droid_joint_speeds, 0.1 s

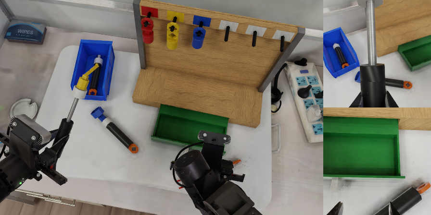R joints 48 90 65 -34 32 40, 322 -81 93, 66 -2 -75, -3 -100 0, 46. L joints 6 40 51 -36 24 12, 268 252 234, 83 -34 -44, -38 -92 1, 24. Camera 120 1 817, 40 8 -91, 19 -98 0

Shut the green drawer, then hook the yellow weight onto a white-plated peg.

[0.00, -0.01, -0.01, 0.00, 0.00, 0.00, 0.47, 0.02, 0.01, 0.00, 0.01, 0.02, 0.01, 1.00]
